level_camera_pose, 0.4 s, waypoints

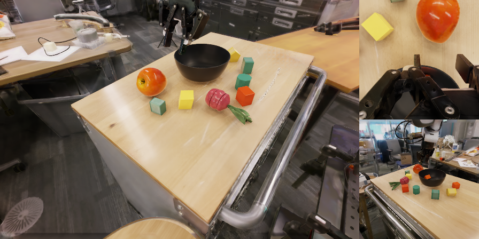R -18 187 464, -27 94 -19, -73 -7 68, 52. Camera 299, -2 70 71, 100 3 0
R496547366473594481427493568052

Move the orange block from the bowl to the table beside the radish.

R508555377461588472436496577052
